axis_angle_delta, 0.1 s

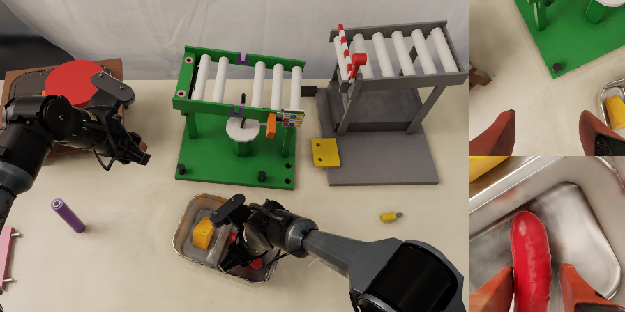R 258 -43 29, 13 10 -99, 63 -78 0, 37. L 390 177 246, 39 -26 -88, -55 -83 0, 49. Camera -2 -8 849, 51 -1 -86, -2 -100 0

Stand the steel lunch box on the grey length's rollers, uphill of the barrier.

right position: -0.1 0.0 3.4; rotation: 0.00 0.06 -1.00 0.5; gripper: 3.8
left position: 0.0 0.0 0.0; gripper: 5.0
